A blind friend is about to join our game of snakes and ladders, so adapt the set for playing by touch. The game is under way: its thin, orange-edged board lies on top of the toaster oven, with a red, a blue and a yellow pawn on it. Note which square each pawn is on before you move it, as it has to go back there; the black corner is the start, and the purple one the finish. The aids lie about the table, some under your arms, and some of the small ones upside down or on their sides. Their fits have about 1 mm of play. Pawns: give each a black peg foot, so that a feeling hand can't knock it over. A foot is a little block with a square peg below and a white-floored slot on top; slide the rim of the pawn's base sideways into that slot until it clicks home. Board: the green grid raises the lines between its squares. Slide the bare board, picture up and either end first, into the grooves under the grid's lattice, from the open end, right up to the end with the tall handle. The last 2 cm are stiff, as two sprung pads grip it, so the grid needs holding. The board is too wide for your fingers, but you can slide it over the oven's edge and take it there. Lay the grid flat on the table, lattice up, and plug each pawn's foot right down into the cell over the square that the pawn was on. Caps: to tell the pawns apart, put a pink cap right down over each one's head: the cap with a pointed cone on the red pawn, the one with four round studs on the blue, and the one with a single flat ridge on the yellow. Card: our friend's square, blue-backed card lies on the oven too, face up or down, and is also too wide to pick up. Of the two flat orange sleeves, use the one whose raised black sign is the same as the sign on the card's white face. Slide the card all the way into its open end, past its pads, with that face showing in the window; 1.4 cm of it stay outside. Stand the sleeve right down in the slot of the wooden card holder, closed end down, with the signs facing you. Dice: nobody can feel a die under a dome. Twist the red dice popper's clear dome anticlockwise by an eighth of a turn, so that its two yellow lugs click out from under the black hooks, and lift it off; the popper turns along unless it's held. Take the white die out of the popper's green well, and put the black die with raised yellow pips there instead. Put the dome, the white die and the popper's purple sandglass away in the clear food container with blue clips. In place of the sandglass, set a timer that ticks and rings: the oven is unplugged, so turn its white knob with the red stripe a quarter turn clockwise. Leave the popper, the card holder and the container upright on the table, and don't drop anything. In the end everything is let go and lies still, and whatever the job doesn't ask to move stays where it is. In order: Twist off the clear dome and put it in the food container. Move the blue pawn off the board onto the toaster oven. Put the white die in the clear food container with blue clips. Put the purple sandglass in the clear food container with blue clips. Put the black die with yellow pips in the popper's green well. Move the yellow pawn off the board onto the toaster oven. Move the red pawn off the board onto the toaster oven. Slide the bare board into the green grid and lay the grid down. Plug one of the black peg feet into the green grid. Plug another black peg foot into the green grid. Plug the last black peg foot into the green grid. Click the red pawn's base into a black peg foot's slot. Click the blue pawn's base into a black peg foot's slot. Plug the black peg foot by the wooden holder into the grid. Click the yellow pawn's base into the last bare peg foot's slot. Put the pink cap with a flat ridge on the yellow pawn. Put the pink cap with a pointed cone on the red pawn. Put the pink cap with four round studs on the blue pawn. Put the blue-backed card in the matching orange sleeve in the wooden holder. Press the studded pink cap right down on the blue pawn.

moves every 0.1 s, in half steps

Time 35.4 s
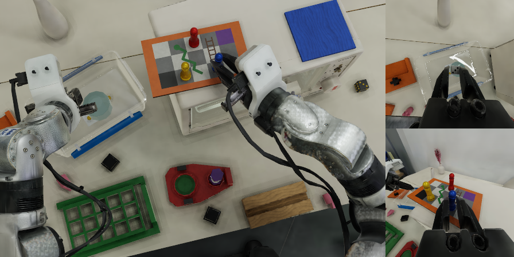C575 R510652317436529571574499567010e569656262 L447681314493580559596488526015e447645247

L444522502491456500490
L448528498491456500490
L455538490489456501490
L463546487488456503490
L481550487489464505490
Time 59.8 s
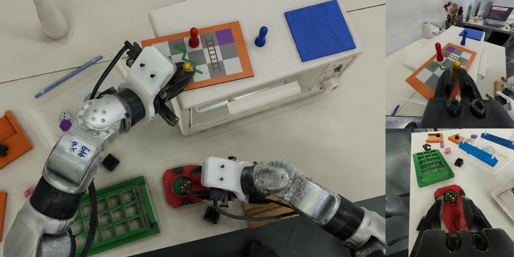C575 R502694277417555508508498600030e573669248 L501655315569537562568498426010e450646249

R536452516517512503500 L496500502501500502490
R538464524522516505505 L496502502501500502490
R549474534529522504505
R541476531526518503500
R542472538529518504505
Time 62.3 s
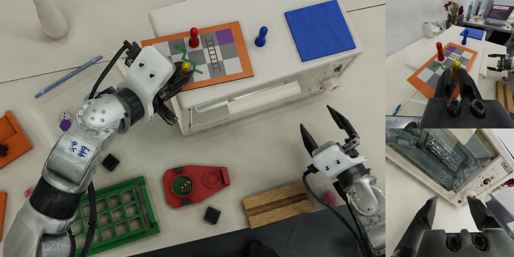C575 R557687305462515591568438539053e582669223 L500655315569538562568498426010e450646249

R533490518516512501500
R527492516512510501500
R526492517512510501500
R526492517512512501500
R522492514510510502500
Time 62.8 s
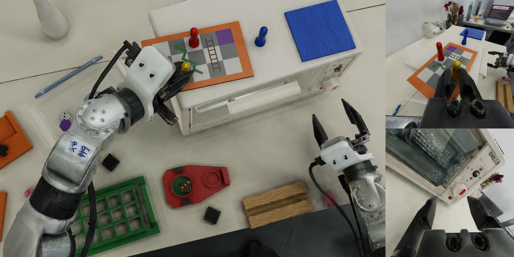C575 R563688309470509595571436528053e580671225 L500655315569538562568498426010e450646249

R519492511510508502500
R517492512510506502500
R517492512509506500500
R517492512507506501500
R511492508507506501500
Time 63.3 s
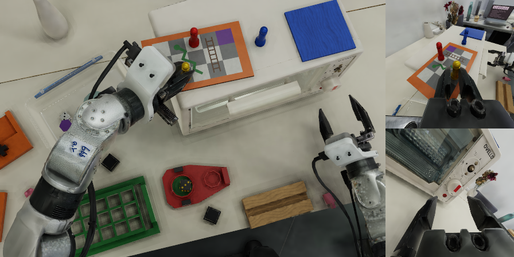C575 R566688311475505597572435522053e579672227 L500655315569538562568499426010e450646249

R507492506505502502500
R502490504
R501490502
R501488502
R500488500
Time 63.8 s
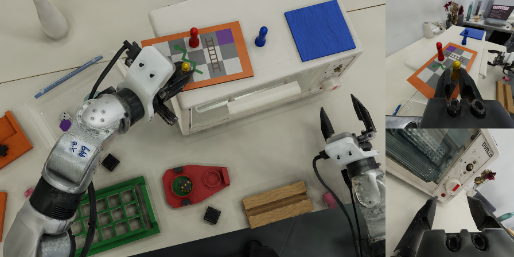C575 R567688311476504597573435521053e579673227 L500655315569538562568499426010e450646249

R500490500
R498494501
R498496501
hold
hold
R495494518 L500486500
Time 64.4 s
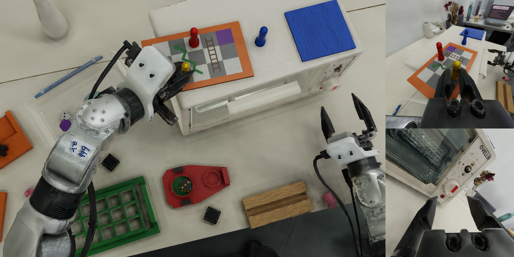C575 R566687312475502597573435520053e579673228 L500655315568538562568499426010e451646249

R489490534 L500474500
R490496540 L523462498496498502490
R492508535 L548458495492498502490
R495512522 L548470495489500501490
R498512510 L553492499489494501490
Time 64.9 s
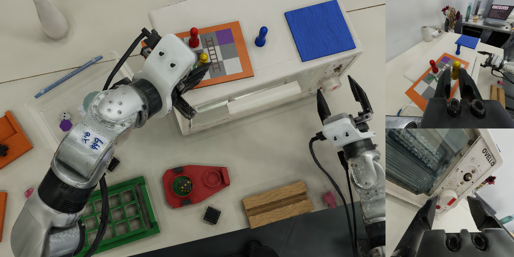C575 R565684319475501597573435520053e577673234 L507647315567540563569500427010e455641253

R498512501 L562506506492488502490
R497510499 L581506508494486501490
R497508499 L550502507497490499490
R496508500499500498460 L547506511497488499490
R496504500500500500460 L557508513500486500490
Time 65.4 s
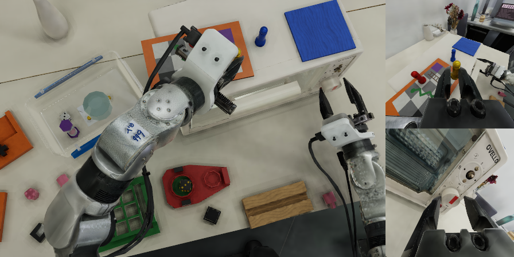C575 R564685319475503597573435521037e577673234 L520648317561542567574499433010e466641257

R498502501500502500460 L579512513500484500490
R503500501500502500467 L550506512502488499490
R503500501500502500467 L543510515502486499490
R501500502501502502467 L542512520504486498490
L554514516504486498490
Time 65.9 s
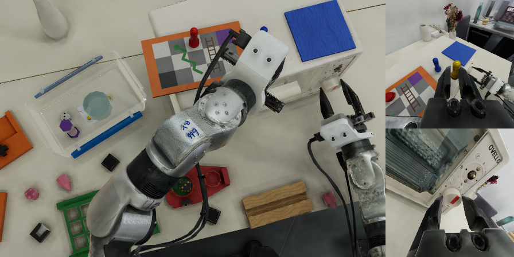C575 R564686319475503597573434521033e577673234 L535650320556540572579497439010e478642259

L540512519504486500490
L531510514504488503490
L517516512504492503490
L509520509504494503490
L505522506
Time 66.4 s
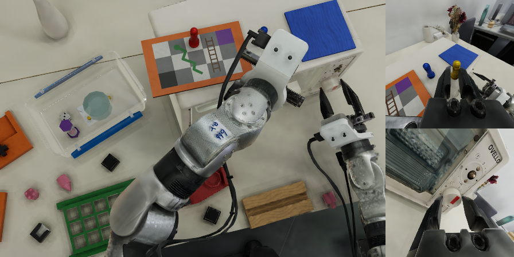C575 R564686319475502597573435521034e577673234 L540652323551538577584498445010e485642258

L506524504
L504524503
L505524502501498502490
L507522501
L506516499
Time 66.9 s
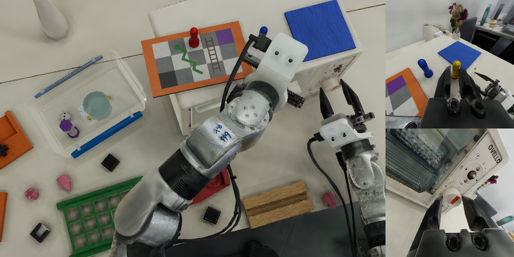C575 R564686319475502597573435520034e577673234 L540656324550538578584498447010e486644258

L502510499
L504508498
L504508498
L504508498
L505506496
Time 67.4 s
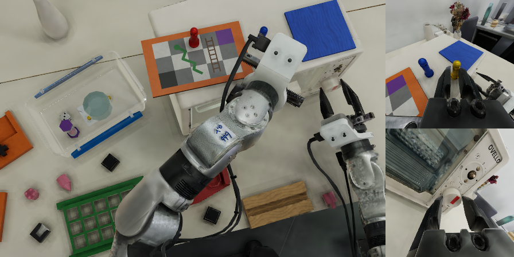C575 R564686319475502597573435520034e577673234 L540656324549538578585498447010e486644258

L505504496
L503504496
L501504497
L501504497
hold
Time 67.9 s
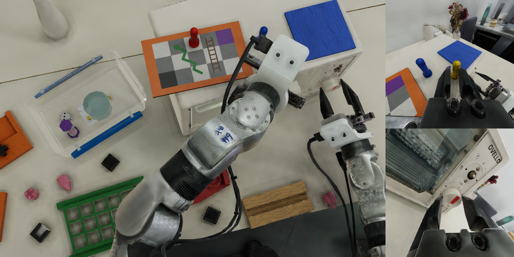C575 R564686319475502597573435520034e577673234 L541656323550538578584499446010e486644258

hold
hold
R503500501496500515490 L500502500500500500519
R503500501491500528490 L500502500500500500519
R501500502488500541490 L500502500500500500516
R501500502487502544490 L501494502
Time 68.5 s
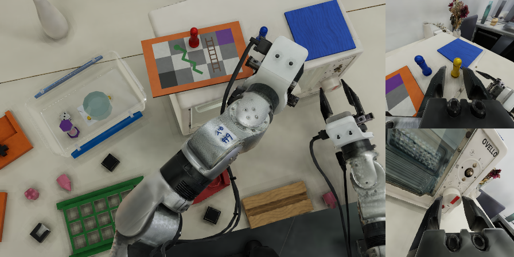C575 R564686319475503597582447523034e576674234 L540658323550539577584499446028e485645258

R501500502486502546490 L491478485
R501500502486500546490 L481462469
R501500502488500541490 L460454468
R500500500489500538490 L446456475500502500500
R500500500490500531490 L440464486
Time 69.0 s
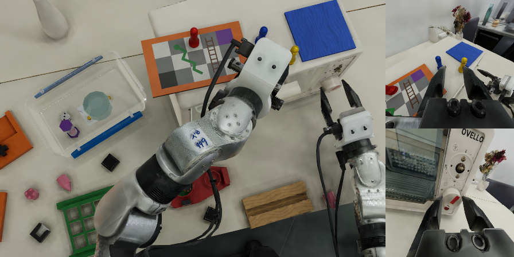C575 R564686319474503597594476526034e575675233 L531651320548538579585502448028e478645258

R500500500491500528490 L438474490501502502500
R500500500493500528490 L432484497
R500500500491500528490 L422488499502500499500
R500500500494500520490 L453490498
R500500500494500520490 L452490496501498497500
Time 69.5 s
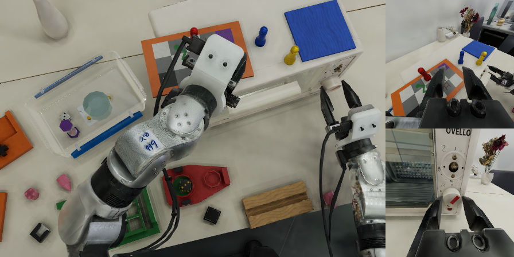C575 R564686319474503597596494526034e574676233 L516648320546538581586504449028e466645257

R500500500495500522490 L444490498
R500500500494500525490 L433490498498496496500
R500500500494500520490 L448490498498498496500
R500500500493500519490 L463496502497498495500
R500500500494500516490 L471504509497498495500
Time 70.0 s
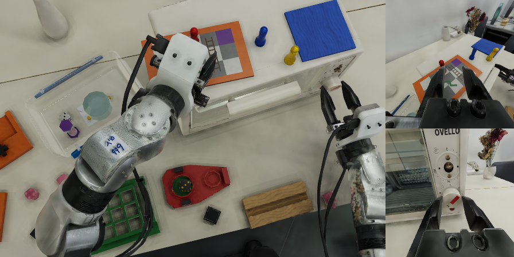C575 R565686319474503596596509526034e573677233 L505648320544538581587504451028e460645255

R500500500496500515490 L475506512497496493500
R500500500497500512490 L475504516499496494500
R500500500496500511490 L476504514500494496500
R500500500498500510490 L479504512
R500500500497500508490 L481504511
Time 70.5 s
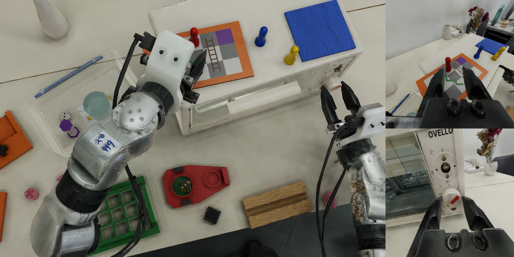C575 R565686319474504596595517525034e573677233 L502649322544538581588501452028e458646254

R500500500497500508490 L479502512498496496500
R500500500497498508490 L481502511
R500500500494500520490 L486500509
R500500500491500533490 L490496507
R500500500488500541490 L493496503
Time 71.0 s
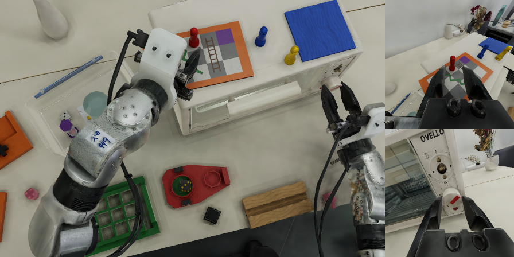C575 R565686319474504596592531524034e573677233 L500651323544539581588499453028e458646253

R500500500489500543490 L493494503
R500500500487498544490 L495494503
R500498500487498544490 L495494503
R500500500487498544490 L496494502
R500498500490500545490 L496496502
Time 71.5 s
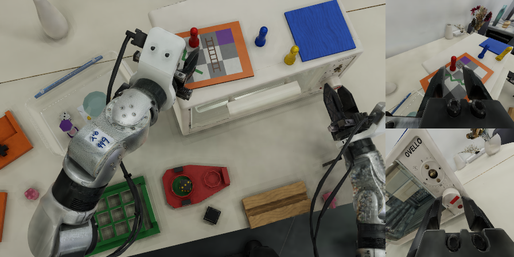C575 R565686319472504596577560520034e572678233 L499650323543538582589499454028e457646253

R500498500490500545490
R500498500488500545490
R500498500492500530490
R498498501496500515490
hold
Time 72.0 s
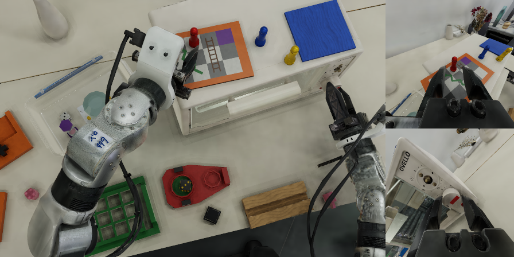C575 R565686319472504596562577515033e571678233 L499650324543538582589499454028e458646254

hold
hold
R498498501503500501517 L507514514
R500498500503500501517 L514528529500498500500
R500498500502500499515 L517532536
L517524536
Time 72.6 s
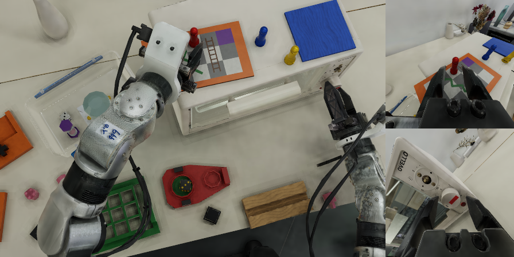C575 R565686319473504596562577514049e571678233 L501654328543538582589498455028e460647255

L509512524
R503498488 L505506511
R506498480
R507498477 L506498499
R505492487 L506498499
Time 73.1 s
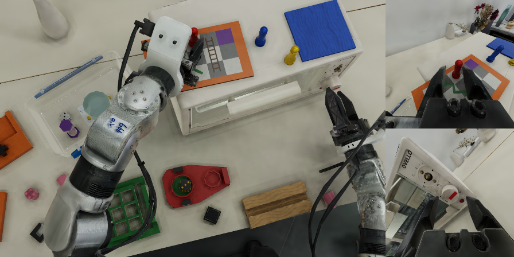C575 R566687316472504596563576515049e571678230 L502655330542538582589498455028e462646255

R504494489 L506498499501500502471
R505496487 L504498500501500502471
R508500483 L504498498501500502484
R507498481 L502498499501500502490
R506496484 L502498499500500500490
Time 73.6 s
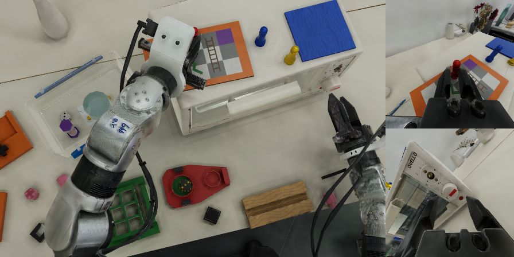C575 R566686313472504596563576515049e572678228 L502655330542538582589499455010e463646256

R502496490 L500500500500500500490
R503496496
hold
hold
hold
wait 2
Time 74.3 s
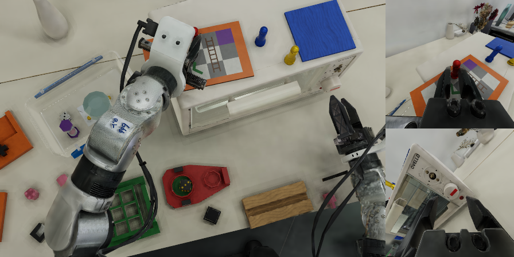C575 R567686313472504596563577515049e572678227 L502655330542538582589499455010e463646256

hold
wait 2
L500488500
L500476500
L524466491497508499490
L549464481492514497490
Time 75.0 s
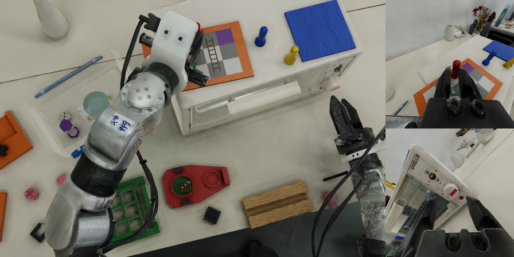C575 R567686312473503596562577515049e572678227 L504650330543538582588500453010e464644256

L545478483492512497490
L553496482494512496490
L561506480496512497490
L578506474498516496490
L576508473501518497490
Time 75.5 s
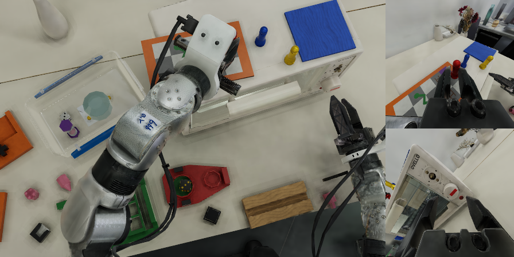C575 R567686312473503596562577515049e572678227 L518649325552540576583498444010e469642258

L569510474502518499490
L559512479502516499490
L548514484500512500490
L536512487500508500490
L522518494501506502490
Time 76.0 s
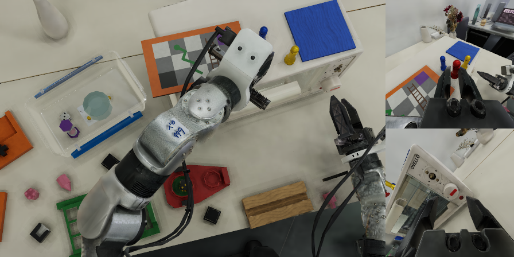C575 R567686312473504596562577515049e572678227 L530651321560538570577498436010e474643258

L511520499
L507522501
L507522501500502500490
L505522502
L505522502500502500490
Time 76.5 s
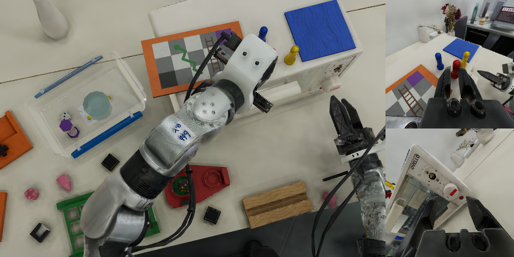C575 R567686312473504596562577515049e572678227 L532655321561538569575499434010e475645258

L505520502
L504512503
L501508502
L498506501
L500504500
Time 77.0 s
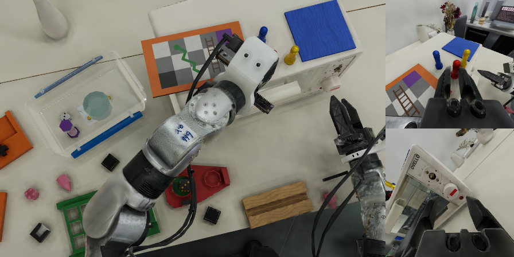C575 R567686312473504596562577515049e572678227 L532656321562538569575499434010e475646258

L500506500
L500504500
L500504500
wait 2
L500502500500502500519
L500502500500502500519
L498502501500500500516
